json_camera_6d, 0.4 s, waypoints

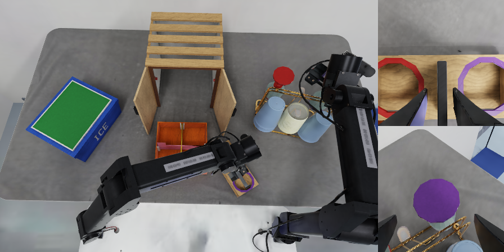R 438 -119 715, 51 -22 83, 70 66 -26, 83. L 152 131 804, 29 23 93, 50 79 -35, 27. Camera 855, 1 -40 -92
{"right": {"position": [0.438, -0.119, 0.715], "rotation": [0.490, -0.715, -0.499, 0.703, 0.662, -0.258], "gripper": 0.083}, "left": {"position": [0.152, 0.131, 0.804], "rotation": [0.818, -0.563, -0.119, 0.497, 0.794, -0.349], "gripper": 0.027}}

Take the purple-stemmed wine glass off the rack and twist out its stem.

{"right": {"position": [0.440, -0.121, 0.719], "rotation": [0.481, -0.720, -0.501, 0.709, 0.655, -0.262], "gripper": 0.083}, "left": {"position": [0.139, 0.124, 0.761], "rotation": [0.824, -0.549, -0.139, 0.486, 0.811, -0.326], "gripper": 0.028}}
